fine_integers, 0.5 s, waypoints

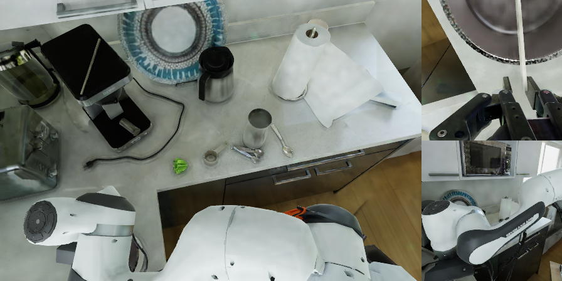R 603 316 130, 13 -16 -98, 75 66 -1, 23. Camera 305 210 930, 35 -29 -89, -65 -76 -1
60305,31593,12975,12125,26921,-1325,2330

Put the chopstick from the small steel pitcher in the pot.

60251,31475,15375,12116,26929,-1287,4218
